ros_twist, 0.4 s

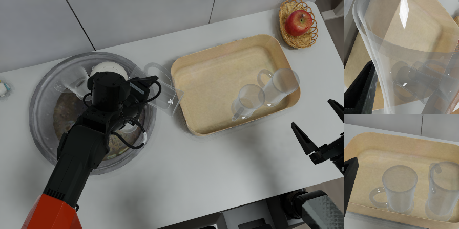R 218 -293 287, 96 24 -14, 24 -97 0, 92. L 397 23 199, 46 -60 -65, 42 -50 76, 66. Camera 166 31 839, 24 -7 -97, -27 -96 0

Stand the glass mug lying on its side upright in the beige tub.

right_twist: {linear: {x: 0.000, y: 0.000, z: 0.000}, angular: {x: 0.00, y: 0.00, z: 0.00}}
right_gripper: {position: 0.092}
left_twist: {linear: {x: 0.048, y: -0.186, z: -0.046}, angular: {x: 0.34, y: -0.94, z: -0.70}}
left_gripper: {position: 0.025}
